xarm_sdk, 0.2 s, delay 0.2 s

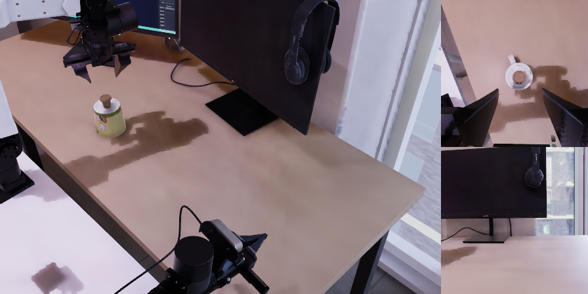R 291 -23 185, 12 32 -94, 92 -38 -1, 62. Camera -254 -951 862, 54 52 -66, 69 -72 -1
arm.set_servo_cartesian([291.0, -22.8, 185.2, -179.6, -19.8, 67.3])
arm.set_gripper_position(606)

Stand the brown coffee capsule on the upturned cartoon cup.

finish()
